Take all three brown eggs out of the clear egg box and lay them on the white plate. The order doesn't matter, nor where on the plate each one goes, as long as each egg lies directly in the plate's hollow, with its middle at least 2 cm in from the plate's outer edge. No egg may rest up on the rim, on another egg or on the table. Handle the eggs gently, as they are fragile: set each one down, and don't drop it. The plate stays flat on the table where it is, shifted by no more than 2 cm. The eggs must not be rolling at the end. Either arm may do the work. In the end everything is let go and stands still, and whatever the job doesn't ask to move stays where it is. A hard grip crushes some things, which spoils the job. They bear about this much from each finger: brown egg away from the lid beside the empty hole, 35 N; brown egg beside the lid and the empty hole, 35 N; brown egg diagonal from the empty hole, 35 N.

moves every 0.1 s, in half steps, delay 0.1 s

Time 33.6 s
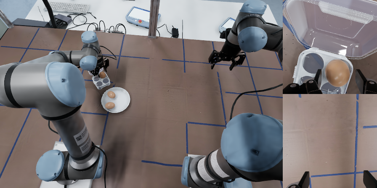C563 R605665368504599488599494485088 L440722403500600500571499571057

L500510498
L500506498
L500504498
hold
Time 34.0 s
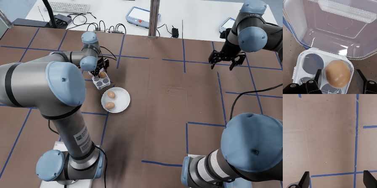C563 R605665368504599488599494485088 L440723403500600500571499571057

hold
L500502498498500500469
L500502498498500500469
L500502498500500500469
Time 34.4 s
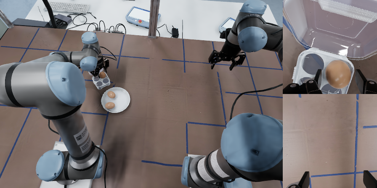C563 R605665368504599488599494485088 L440723402500600500571500571057

hold
L500498502500500500481
L500498502500500500485
L500498500500500500485
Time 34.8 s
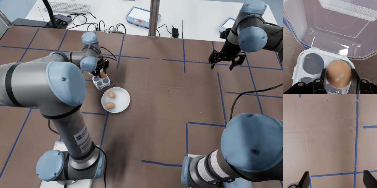C563 R605665368504599488599494485088 L440723402500600500571500571042

L500498500500500500485
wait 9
L500452500
L500404500
L516364478489500489490
L532340457478500478490
L532372457478500478490
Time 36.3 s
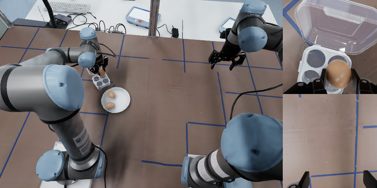C563 R605665368504599488599494485088 L441714402501600499571500571042

L527410465482500482490
L516448478489500489490
L509474489495500494490
L503488494
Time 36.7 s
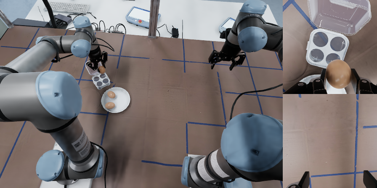C563 R605665368504599488599494485088 L444702397509599491571500571042

L502496498
hold
hold
hold
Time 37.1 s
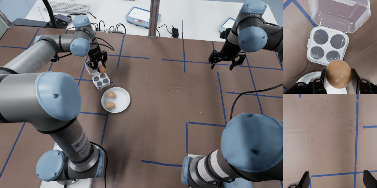C563 R605665368504599488599494485088 L444700397510599490571500571042

hold
L520512476495500494490
L571536415482502482490
L631560331467502465490
L622554342469502469490
L653560289460502459490
L615542337469500471490
